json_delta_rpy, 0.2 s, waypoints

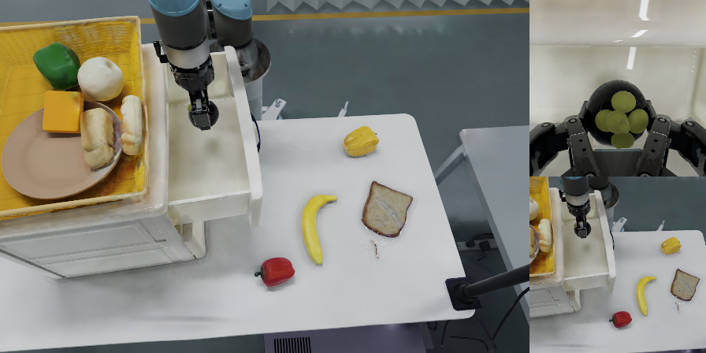R 431 161 272, -1 -1 -100, -83 -56 1, 58. Camera 801 474 862, -43 -19 -88, -42 91 1

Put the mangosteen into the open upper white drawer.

{"arm": {"position": {"x": -12.0, "y": -8.3, "z": -55.8}, "grip": 0.21}}
